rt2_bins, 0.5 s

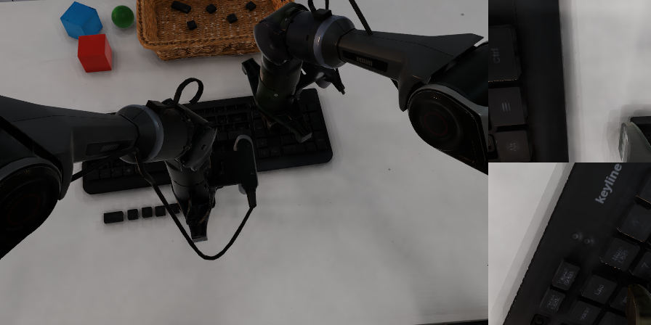R 395 -66 34, 2 0 -100, -89 -45 -2, 3. L 266 71 19, -1 1 -100, -100 -5 1, 13. Camera 7 26 684, 44 -5 -90, -11 -99 0

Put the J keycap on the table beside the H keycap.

0 128 128 128 128 128 128 246 169 139 158 128 128 128 176
